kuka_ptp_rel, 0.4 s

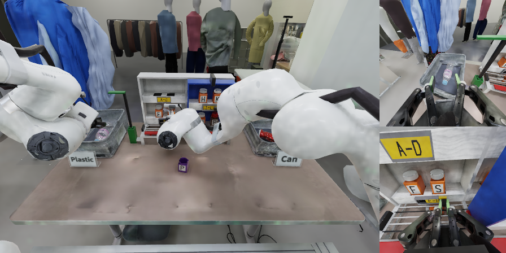R joints 34 43 9 -86 -107 138 125, 701 79 80, 92 0 -38, 1 -100 1, 14. L joints 16 -28 -18 -154 128 159 -144, 516 419 206, 87 34 -35, 36 -93 0, 59. Camera -58 15 561, 83 -3 -55, -2 -100 2

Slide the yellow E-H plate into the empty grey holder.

R: PTP_REL {A1 0.81, A2 1.63, A3 0.46, A4 2.51, A5 1.36, A6 -0.85, A7 -1.56}
R: GRIP(0.0)
L: GRIP(58.3)
